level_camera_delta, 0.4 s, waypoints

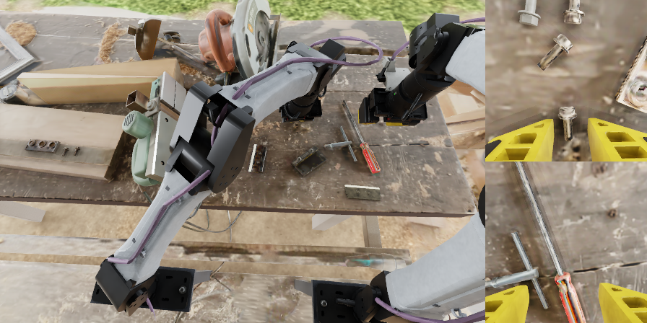R 308 472 321, 2 98 19, 100 0 -10, 50. L 129 543 385, 6 97 25, 100 -6 1, 24. Camera 556, -3 91 42, 100 4 0

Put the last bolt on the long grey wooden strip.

R500500500500500500501 L499514499502499502498
